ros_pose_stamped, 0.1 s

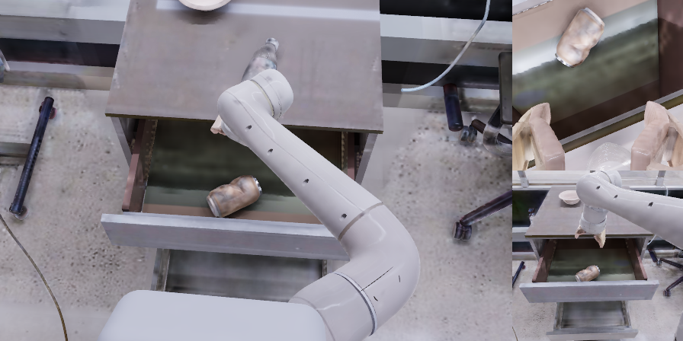R 631 25 -2, 27 15 -95, 29 93 23, 103. Camera -53 -69 1121, 48 4 -88, 9 -100 0
pose: {position: {x: 0.6310, y: 0.0249, z: -0.0021}, orientation: {x: 0.160, y: 0.974, z: 0.099, w: 0.124}}
gripper: {position: 0.1030}

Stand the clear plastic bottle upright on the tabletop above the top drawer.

pose: {position: {x: 0.6625, y: 0.0196, z: 0.0314}, orientation: {x: 0.120, y: 0.978, z: 0.088, w: 0.147}}
gripper: {position: 0.1043}
